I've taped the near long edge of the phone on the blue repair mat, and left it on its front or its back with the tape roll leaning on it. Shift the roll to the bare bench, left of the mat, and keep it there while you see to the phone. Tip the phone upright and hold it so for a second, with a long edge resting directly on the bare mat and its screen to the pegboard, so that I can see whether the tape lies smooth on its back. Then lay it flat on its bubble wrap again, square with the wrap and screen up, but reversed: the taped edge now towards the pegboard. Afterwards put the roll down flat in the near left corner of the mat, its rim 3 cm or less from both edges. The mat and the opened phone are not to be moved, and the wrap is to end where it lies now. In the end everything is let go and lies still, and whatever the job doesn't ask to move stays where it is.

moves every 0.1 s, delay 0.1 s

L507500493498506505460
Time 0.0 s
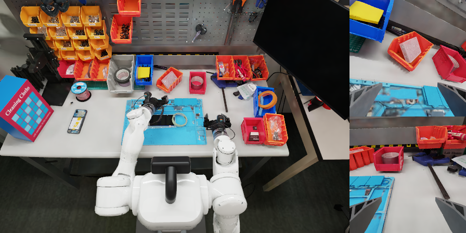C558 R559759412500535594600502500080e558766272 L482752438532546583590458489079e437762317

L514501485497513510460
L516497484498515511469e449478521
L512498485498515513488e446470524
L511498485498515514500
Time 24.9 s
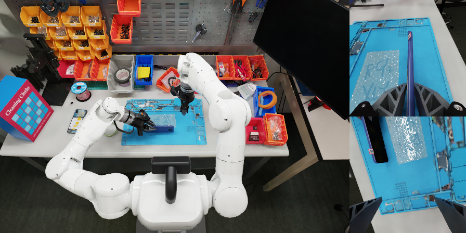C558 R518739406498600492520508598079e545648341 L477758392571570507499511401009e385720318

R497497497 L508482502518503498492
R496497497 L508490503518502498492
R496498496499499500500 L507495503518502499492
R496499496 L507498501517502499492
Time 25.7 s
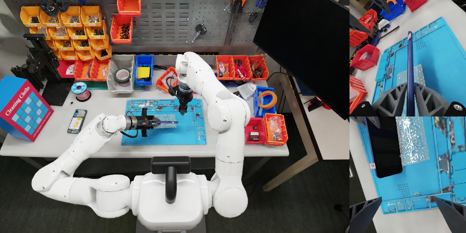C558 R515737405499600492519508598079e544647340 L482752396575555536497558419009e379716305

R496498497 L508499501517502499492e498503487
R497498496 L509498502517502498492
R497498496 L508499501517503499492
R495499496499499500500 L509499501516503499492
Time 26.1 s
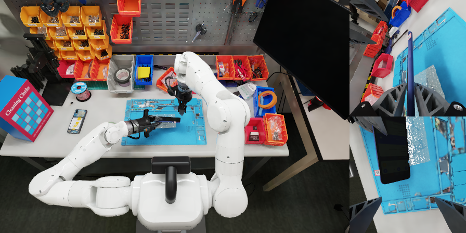C558 R514736405499600492518508598079e543647340 L486750399577540549496580441009e379716300

R494499496 L509499502516502498492
R488503498 L509498502517502498492
R482507499 L509499501517502498492
R479510498 L508499503515501498492
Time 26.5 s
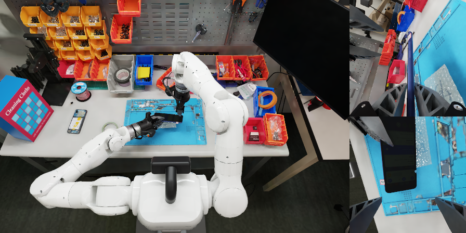C558 R511736404499600492517509598079e541647340 L489749400579527555496592461009e379719299

R481510499 L506500502512501498492e507519496
R484509499 L505499502509501498492e506517497
R490506499 L502498502506500499492
R493506499 L502497502506501499492
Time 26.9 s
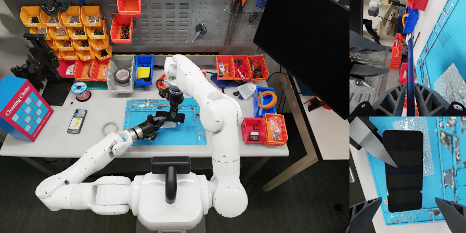C558 R504739404499600491517509598079e537649342 L491749401580516557497597477009e381725298

R493506500 L503498502506501499492
R493507499 L502499502505500499492
R494506499 L503498502505500499492
R494506499 L503498502505501499492
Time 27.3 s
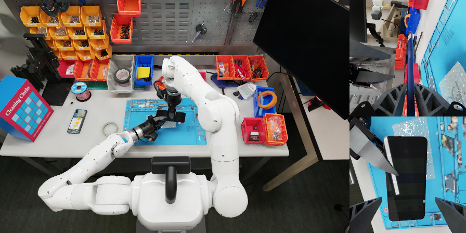C558 R501742404499600492517509598079e536651342 L492748402581510558498599486009e382727298

R494506499 L502498501505501499492
R495506499 L501497502504500500492
R497504499 L501498501
R499502499 L501498501
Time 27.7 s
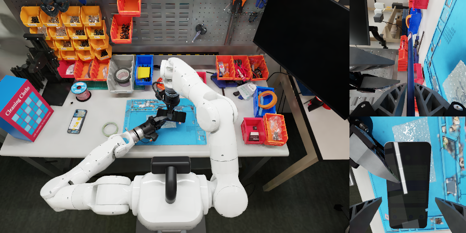C558 R500743404499600491517509598079e535652343 L492748402581507558498600490009e383729298

L500498501
L500498501
L500498501
L500497501
L500498501
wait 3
R500503499
R500506499500499501500
R500507499
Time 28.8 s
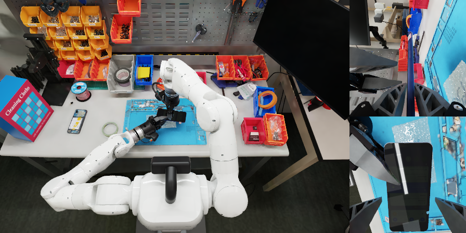C558 R499745403498600492517509598079e535652343 L493748403581507558498600491009e383729298

R499506499
R499507499
R500507499
R500506499
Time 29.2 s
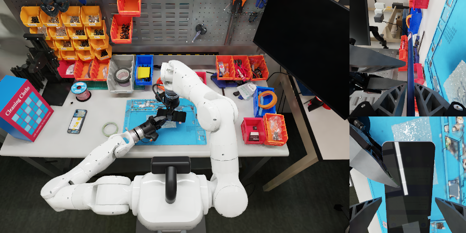C558 R499748403498600491516509598079e536653344 L493748403581507558498600491009e383729298

R499506499
R499507499
R500506498
R500503499
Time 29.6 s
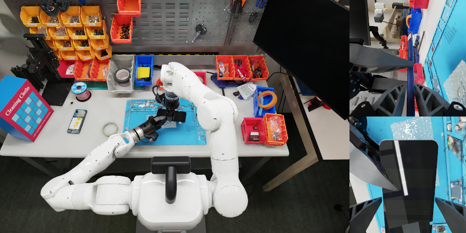C558 R499750403498600491516509598079e536653344 L493748403581507558498600491009e383729298

hold
hold
hold
hold
R500499500499500500460
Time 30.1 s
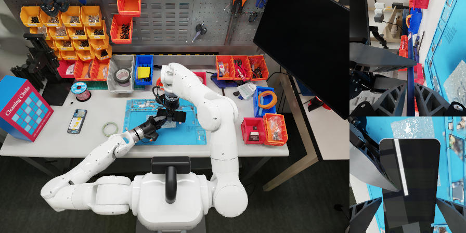C558 R499750403498600491516509598079e536653345 L493748403581507558498600491009e383729298

R500499500499500500460
R500500499500500501460
R500500499500500501460
R500500499499500500460
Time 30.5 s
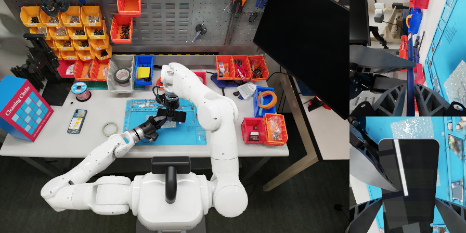C558 R499750403497600491516509598075e536653345 L493748403581507558498600491009e383729298

hold
hold
hold
hold
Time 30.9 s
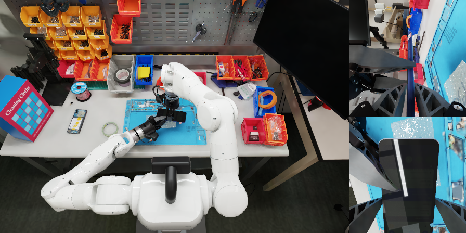C558 R499750403498600491516510598075e536654345 L493748402581507558498600491009e383729298

L500500500500500500525
L500500500500500500525
L500500499500500500518
hold
hold
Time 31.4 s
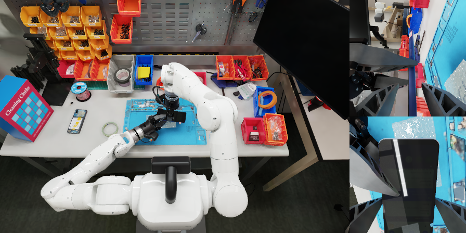C558 R499750403497599490516510598075e536654345 L492748403581506558498600491033e382727297

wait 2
L488500491497499500500
L476499483493497500500
L475501483493497501500
R491501503507499501490 L474502483491497501500
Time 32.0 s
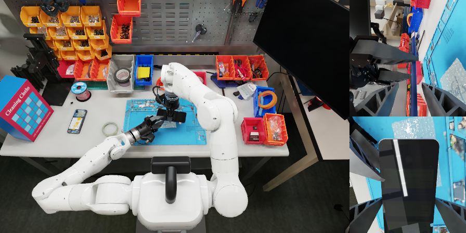C558 R499750403498599490516510598075e537653344 L485747398579510560500599484033e378716294

R482502505513499502490 L469503484488496501500
R485500497507499502490 L479504488492497502500
R486501498508498502490 L480505492490496503500
R481502504513498503490 L474503493484494501500
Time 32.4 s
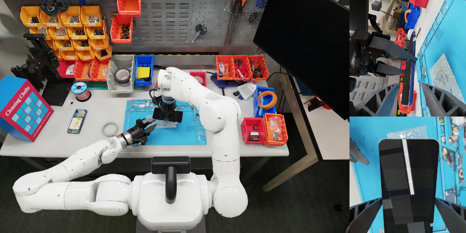C558 R493751406495600507515494599075e538649341 L475747394575519563502595469033e376693293

R476502499514497503490 L470504494483494503500
R477503499514497503490 L470504496483493503500e519433506
R478503499514498503490 L470503497482493502500e522439505
R477503500514498503490 L470505495482494502500
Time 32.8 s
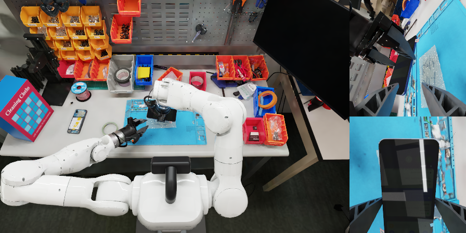C558 R484752408490595529513472595075e540646338 L463748392569537563505584445033e381669294

R486503497509484497490 L469503497483493502500
R496502495504472490490 L467502499483492503500
R501500499505464485490 L467501499483493503500e525465500
R501500500506457483490e499498498 L467500500483493502500e525469504
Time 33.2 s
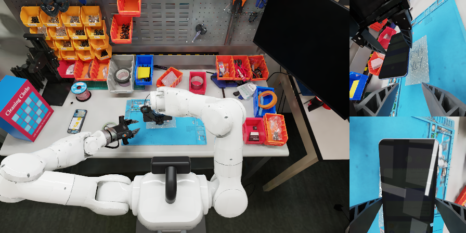C558 R480752408487593535474463589075e539644336 L451749390562554557511566426033e390653294

R502501499506454482490e503499500 L467502500483492502500
R500501497505452482490 L467502499483492502500
R502501497506451481490 L468503499483493502500
R503500499507452481490 L467505500483493502500
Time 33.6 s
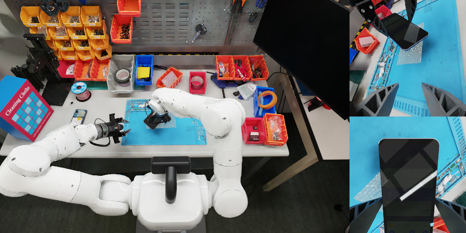C558 R480752408487593535413472541075e538643335 L438750389555569547520544413033e397645296

R502501499506452481490e504500501 L467510500482493502500
R502501500506451481490e508502505 L467513500482492502500
R499501499506451482490 L468516499483492501500
R499501498506452482490 L469518499483493501500
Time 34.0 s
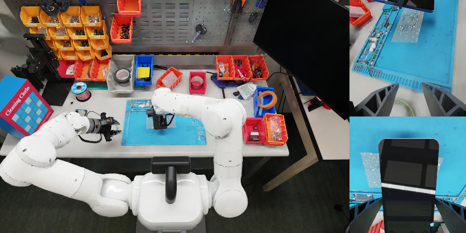C558 R480752408488593536403497476075e539643335 L427755388550579535528523407033e400644302

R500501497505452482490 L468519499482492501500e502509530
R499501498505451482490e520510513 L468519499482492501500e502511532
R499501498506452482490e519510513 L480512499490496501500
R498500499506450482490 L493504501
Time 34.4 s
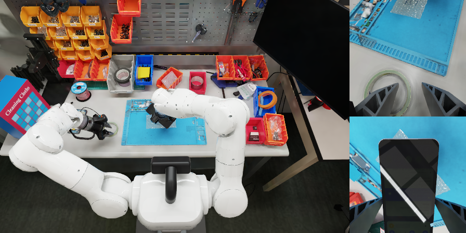C558 R481752408488593535443523421075e542644337 L416761387547586520537501407033e400647312

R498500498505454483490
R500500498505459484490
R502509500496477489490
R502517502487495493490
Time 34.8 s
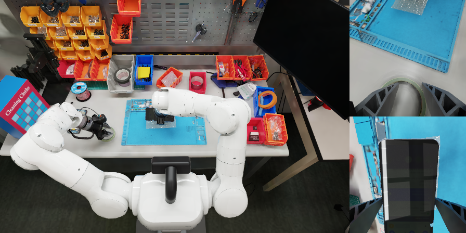C558 R480754406490595530503531405075e541647340 L415762387546586519538500407033e400648313

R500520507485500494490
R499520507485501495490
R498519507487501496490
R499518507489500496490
